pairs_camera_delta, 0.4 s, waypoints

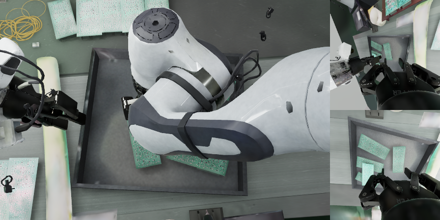R -16 15 929, -1 40 91, -98 18 -9, 73. L -183 23 841, 60 33 73, -80 22 56, 48. Camera 959, 0 -43 -90

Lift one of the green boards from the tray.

R: position x=-45 y=+6 z=+47 rotation rx=-1.8 ry=+1.0 rz=-0.5 grip=+1 | L: position x=+16 y=-9 z=+27 rotation rx=-2.5 ry=+5.0 rz=-0.6 grip=-1
